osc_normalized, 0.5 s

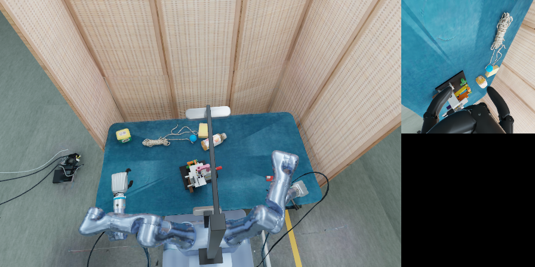R 251 -490 99, 60 38 -71, 34 -92 -20, 39, tips -34 96 116, -52 125 135, -52 87 95, -55 85 65, -70 83 53. L 332 409 206, 53 -50 -69, 82 7 57, 51, tips 25 94 124, 45 132 140, 38 76 82, 48 74 63, 62 70 51. Camera -181 36 1406, 54 -2 -84, -6 -100 -1

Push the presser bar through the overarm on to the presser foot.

[-0.289, -0.159, -0.119, -0.214, 0.146, -0.015, 0.22, 0.000, 0.000, 0.000, 0.000, 0.000, 0.000, 0.000, 0.000, 0.000, 0.000, 0.000, 0.000, 0.000, 0.000, 0.000, 0.000, 0.000, 0.000, 0.000, 0.000, 0.000, -0.10, 0.000, 0.000, 0.000, 0.000, 0.000, 0.000, 0.000, 0.000, 0.000, 0.000, 0.000, 0.000, 0.000, 0.000, 0.000]
